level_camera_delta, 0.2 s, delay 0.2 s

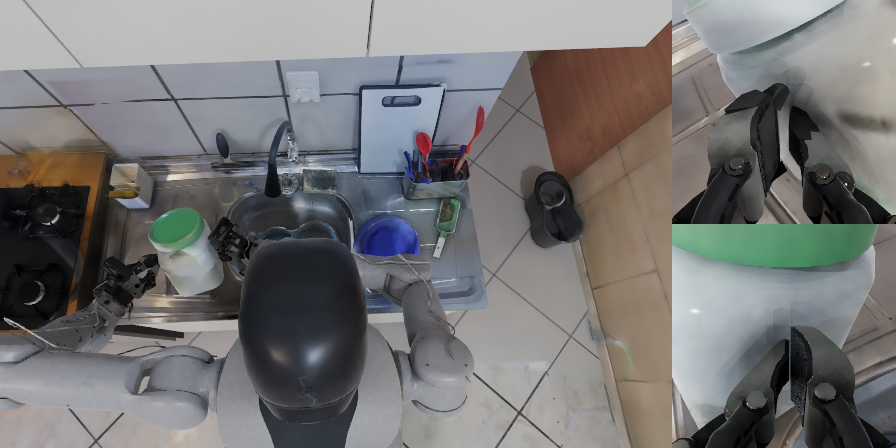R -349 1084 302, -91 31 27, 35 25 90, 0. L -498 1080 254, 52 22 83, 84 7 -54, 0. Camera 1237, 0 95 31, 100 0 0

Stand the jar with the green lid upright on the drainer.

R503501475500497501500 L511503481500501499500
